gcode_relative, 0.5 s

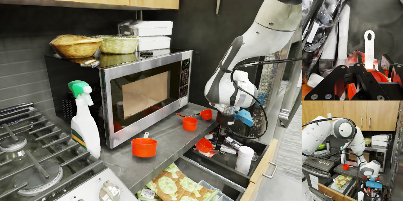R 464 -294 -79, 1 15 -99, -41 90 14, 36. Camera 147 451 451, 66 -65 -38, -70 -71 1

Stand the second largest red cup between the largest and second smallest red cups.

G91 G1 X0.3 Y2.1 Z-11.2 A0.2 B0.1 C-0.3 S35.6
